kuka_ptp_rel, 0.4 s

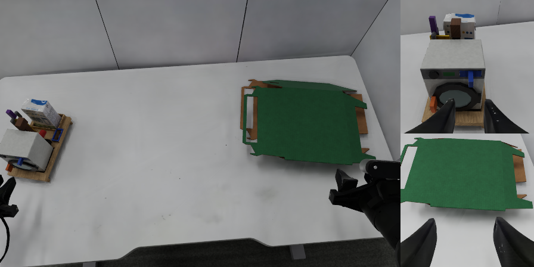R joints -3 33 -39 -2 51 1, 197 -322 264, 77 -5 -63, -7 -100 0, 49. L joints 70 88 -25 95 -63 -36, 267 432 137, 88 -20 -43, -22 -98 1, 24. Camera 12 -15 845, 45 -2 -89, -5 -100 0

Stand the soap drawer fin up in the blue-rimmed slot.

R: GRIP(50.3)
L: PTP_REL {A1 -7.61, A2 3.27, A3 -0.15, A4 -9.31, A5 4.23, A6 3.57}
L: GRIP(22.4)
